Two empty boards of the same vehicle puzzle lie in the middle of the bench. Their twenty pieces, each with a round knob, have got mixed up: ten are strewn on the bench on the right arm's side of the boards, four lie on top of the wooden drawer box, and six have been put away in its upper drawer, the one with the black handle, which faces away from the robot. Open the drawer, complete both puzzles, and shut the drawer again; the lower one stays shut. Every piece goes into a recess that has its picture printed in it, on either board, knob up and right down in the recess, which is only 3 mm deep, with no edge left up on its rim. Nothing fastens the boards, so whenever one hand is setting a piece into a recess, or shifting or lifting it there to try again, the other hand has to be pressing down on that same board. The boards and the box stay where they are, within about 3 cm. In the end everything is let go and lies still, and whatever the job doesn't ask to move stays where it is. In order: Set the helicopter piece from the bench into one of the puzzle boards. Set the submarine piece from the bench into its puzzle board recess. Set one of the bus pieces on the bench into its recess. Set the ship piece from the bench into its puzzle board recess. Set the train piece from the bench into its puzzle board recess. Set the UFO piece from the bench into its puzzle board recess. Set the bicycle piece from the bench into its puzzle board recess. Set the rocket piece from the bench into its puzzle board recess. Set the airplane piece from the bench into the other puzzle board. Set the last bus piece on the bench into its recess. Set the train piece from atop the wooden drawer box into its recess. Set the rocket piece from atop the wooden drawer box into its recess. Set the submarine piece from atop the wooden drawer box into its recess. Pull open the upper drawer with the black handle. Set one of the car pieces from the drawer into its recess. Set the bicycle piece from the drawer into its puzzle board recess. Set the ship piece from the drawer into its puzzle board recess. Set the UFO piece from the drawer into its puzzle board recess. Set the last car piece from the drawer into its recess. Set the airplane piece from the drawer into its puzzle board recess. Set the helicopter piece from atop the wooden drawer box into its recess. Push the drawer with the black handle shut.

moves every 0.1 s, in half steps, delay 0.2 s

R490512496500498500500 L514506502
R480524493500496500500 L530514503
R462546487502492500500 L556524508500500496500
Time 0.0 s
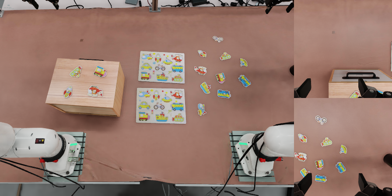C572 R644667406505600493600495502089e642597292 L387655403501600505600500494089e380594281

R446564482502488502500 L578534510500498494500
R431582472504484502500 L602544515500498490500
R423592464504482502500 L616552517500496488500
R417594456504482502460 L624556519500496486460
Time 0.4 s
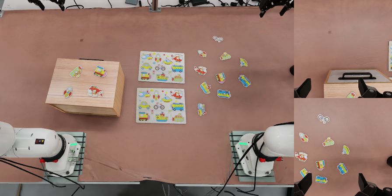C572 R638675405505600493600496506089e641597292 L396659404502600504600498493089e381595282

R417594452504480502460 L624556519500496486460
R417592452506480504460 L624554519500496484460
R419590452506482504460 L624552517500496484460
R421590452506482504472 L624552517498496484460
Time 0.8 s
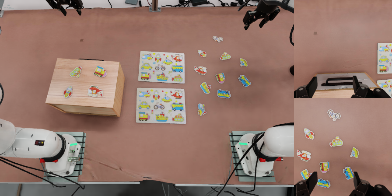C572 R625691402505600494599496516057e639597291 L414667406508600504599492494054e383596287

R421590454506482504481 L624550517498494484460
R419590456504482504492 L624550519498494484466
R419590458504482504500 L623548521500496484483
R417594462504482504500 L625546524500496484493
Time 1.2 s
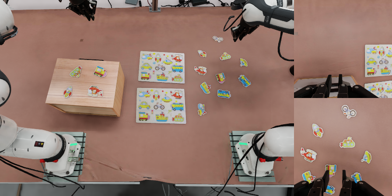C572 R614704397504600496597497524029e637596290 L430675408514599503599486494013e386598291

R417598466504482504500 L627544526498496484500
R417600468504482504500 L629544528498496484500
R419602470504482502500 L631544530498496484500
R421602472504482502500 L631544532498494484500
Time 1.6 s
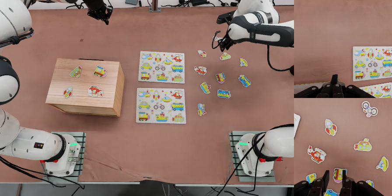C572 R600721391502600498594499535029e634598293 L450684409521598502598479495000e390602298

R423602472504482500500 L631544532498494484500
R431596476502484500500 L631548532499496482500
R437590478502486500500 L629552532499496482500
R450578487504490500500 L613568529497496482500
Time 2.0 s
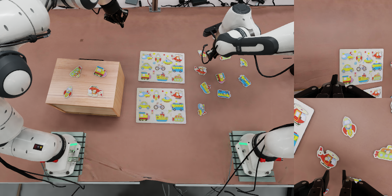C572 R588736386500600498589500545029e631601300 L468693411527596502596473496000e395607306

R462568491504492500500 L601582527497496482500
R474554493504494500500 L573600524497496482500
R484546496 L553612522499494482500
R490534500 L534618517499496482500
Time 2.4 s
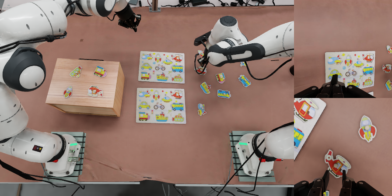C572 R581747384499600498586501550029e628605306 L483706413534594501594466497000e399614313

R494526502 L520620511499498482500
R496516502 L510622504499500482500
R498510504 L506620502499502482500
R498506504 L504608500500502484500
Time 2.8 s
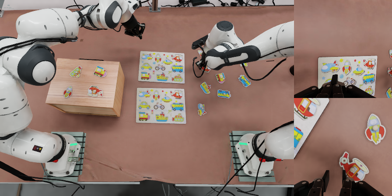C572 R580752383499600498586502551029e628607309 L486726415540592500592460500000e401622320

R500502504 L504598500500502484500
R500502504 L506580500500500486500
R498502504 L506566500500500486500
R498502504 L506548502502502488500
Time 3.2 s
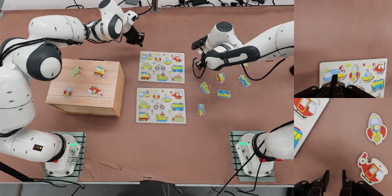C572 R580753383499600498586502551029e628608310 L486744415545589500589455501000e401630326

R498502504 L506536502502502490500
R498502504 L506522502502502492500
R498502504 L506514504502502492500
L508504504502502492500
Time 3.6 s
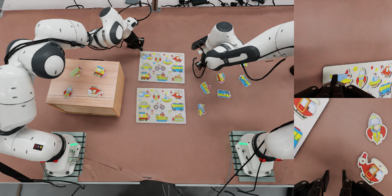C572 R580753383499600499586501551029e627608310 L486752415547588499588453501000e400634329

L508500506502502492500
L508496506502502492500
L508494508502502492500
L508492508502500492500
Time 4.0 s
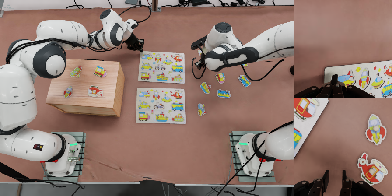C572 R580753383500600500586500551029e627608310 L486754414547588499588453501000e400635330

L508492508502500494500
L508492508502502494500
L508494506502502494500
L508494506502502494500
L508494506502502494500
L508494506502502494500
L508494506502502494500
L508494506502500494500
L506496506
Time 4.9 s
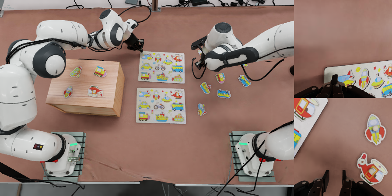C572 R580753383500600500586500550029e627608310 L486754415548588499588452500000e400636330

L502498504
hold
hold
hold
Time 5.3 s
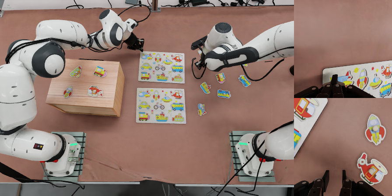C572 R580753383500600500586500550029e627608310 L487753415549587500587451500000e400636330

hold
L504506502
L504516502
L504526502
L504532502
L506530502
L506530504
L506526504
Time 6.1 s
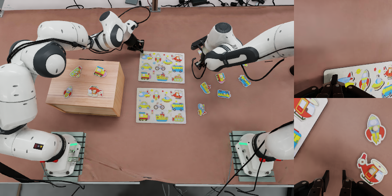C572 R580753383500600500586500550029e627608310 L487757415550587500587450500000e400638331

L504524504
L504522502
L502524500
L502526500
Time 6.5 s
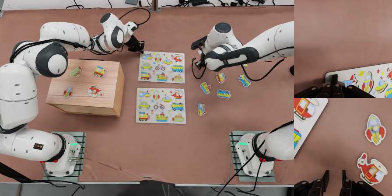C572 R580753383500600500586500550029e627608310 L487759415550587500587450500000e400640332

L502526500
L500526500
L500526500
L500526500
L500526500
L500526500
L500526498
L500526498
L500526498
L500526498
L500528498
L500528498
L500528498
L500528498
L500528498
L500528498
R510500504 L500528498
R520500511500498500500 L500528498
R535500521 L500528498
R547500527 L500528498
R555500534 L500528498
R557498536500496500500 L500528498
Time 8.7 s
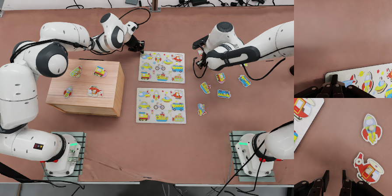C572 R583753385500600500586500550029e628608310 L487759416550586500586450500000e400640332

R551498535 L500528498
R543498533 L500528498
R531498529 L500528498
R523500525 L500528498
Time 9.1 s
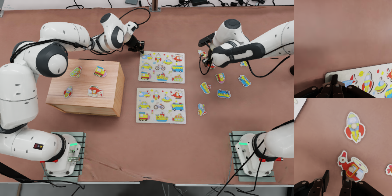C572 R592753389500600500586500551029e631608311 L487759416550586500586450500000e400640332

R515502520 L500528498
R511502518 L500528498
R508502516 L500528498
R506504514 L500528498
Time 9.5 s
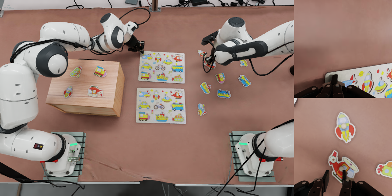C572 R596753391500600501586500551029e632608311 L487759416550586500586450500000e400640332

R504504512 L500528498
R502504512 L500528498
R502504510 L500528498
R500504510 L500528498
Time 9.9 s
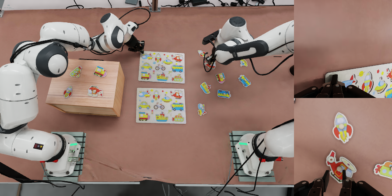C572 R597752392500600501586499551029e633608312 L487759416550586500586450500000e400640332

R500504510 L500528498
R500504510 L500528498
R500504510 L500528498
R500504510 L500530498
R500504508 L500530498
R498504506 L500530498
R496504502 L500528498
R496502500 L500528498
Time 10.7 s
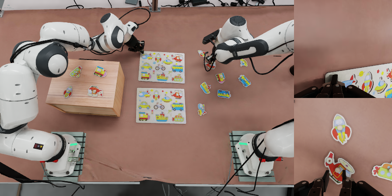C572 R597753393500600501585499552029e633608312 L487759416550586500586450500000e400640332

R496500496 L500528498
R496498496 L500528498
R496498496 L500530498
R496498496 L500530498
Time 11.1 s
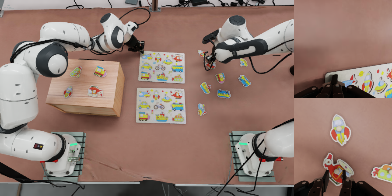C572 R597753394500600500585500552029e633609313 L487759416550586500586450500000e400640332

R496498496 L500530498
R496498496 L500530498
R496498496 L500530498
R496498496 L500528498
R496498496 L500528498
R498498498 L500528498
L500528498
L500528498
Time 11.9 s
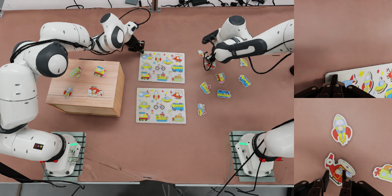C572 R596753393500600500585500552029e632609313 L487759416550586500586450500000e400640332

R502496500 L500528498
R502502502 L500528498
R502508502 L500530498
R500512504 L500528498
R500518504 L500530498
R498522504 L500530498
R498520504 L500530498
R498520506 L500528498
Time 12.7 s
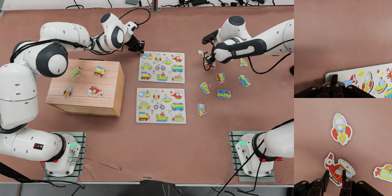C572 R597755393500600499586500552029e632610314 L487759416550586500586450500000e400640332

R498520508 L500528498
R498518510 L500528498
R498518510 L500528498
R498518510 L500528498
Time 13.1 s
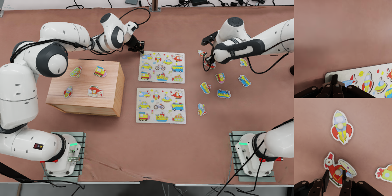C572 R597757393500600498586501552029e632611315 L487759416550586500586450500000e400640332

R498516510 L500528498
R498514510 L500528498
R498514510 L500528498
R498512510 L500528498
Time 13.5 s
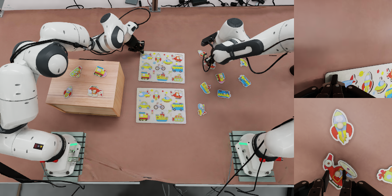C572 R597758393500600498586501551029e632612316 L487759416550586500586450500000e400640332

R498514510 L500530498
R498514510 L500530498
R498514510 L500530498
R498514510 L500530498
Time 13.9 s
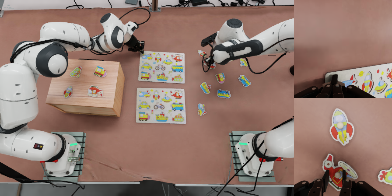C572 R597760393500600498586501551029e631612317 L487759416550586500586450500000e400640332

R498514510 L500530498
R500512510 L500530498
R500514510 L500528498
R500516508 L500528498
